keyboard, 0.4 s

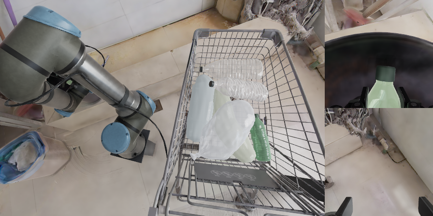R 800 516 201, 11 88 46, 98 -1 -21, 88. L -650 920 443, -58 79 20, 11 -17 98, 43. Camera 1360, -11 96 26, 99 11 0

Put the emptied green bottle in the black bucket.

L> f26 x40
